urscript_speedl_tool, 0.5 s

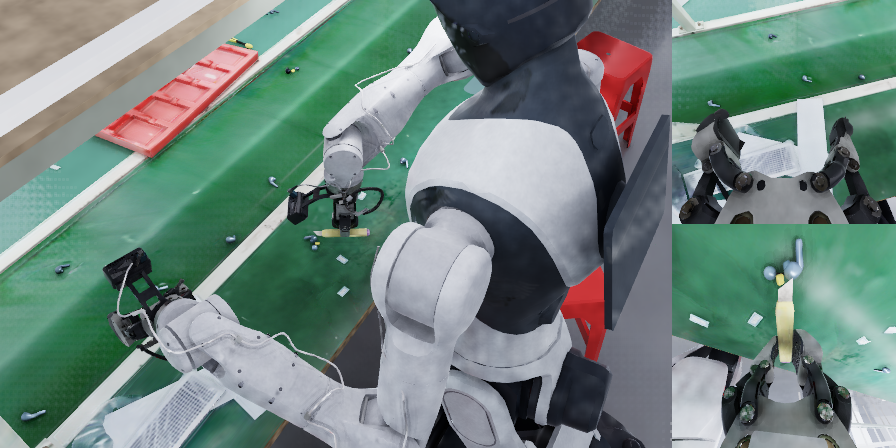R 18 1055 926, 1 100 0, -1 0 100, 18. L -332 909 623, -56 57 60, 74 1 68, 120. Camera 1102, 0 74 67, 100 0 0

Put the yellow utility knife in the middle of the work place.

speedl(in_tool([-0.076, 0.061, 0.011, 0.00, 0.02, -0.05]), a=5) # right
rq_move(255) # right
speedl(in_tool([0.000, 0.000, 0.000, 0.00, 0.00, 0.00]), a=5) # left
rq_move(0) # left
